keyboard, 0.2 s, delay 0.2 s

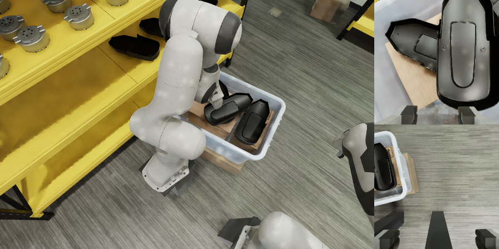R 525 647 163, -1 100 1, 72 1 -69, 78. L 116 970 620, 7 99 11, 48 6 -87, 40. Camera 1377, 0 91 42, 100 0 0

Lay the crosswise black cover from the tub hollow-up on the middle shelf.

L> r1 x1
